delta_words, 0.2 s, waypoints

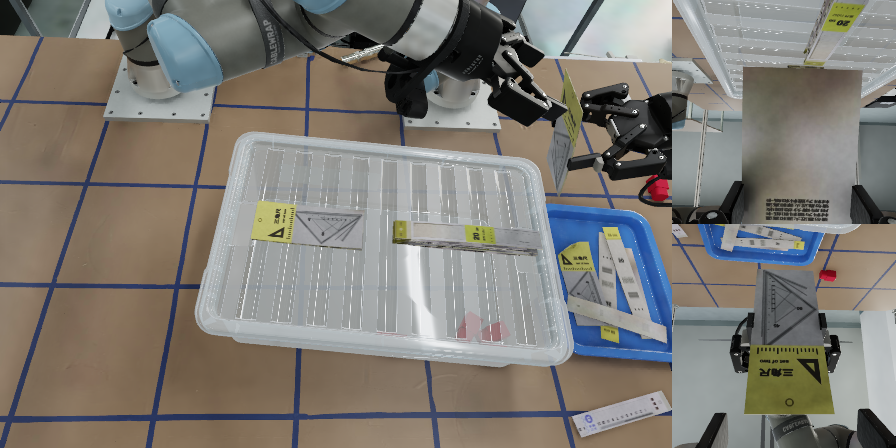R 275 353 396, 91 42 1, -3 3 100, 87. L 344 450 397, -94 34 -4, 4 -1 -100, 73. Camera 830, 5 87 49, 100 -6 0

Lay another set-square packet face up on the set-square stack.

R right 3 down 4 away 1 tipaway 2 cw 1 open 1 L left 1 up 1 tipaway 0 close 12
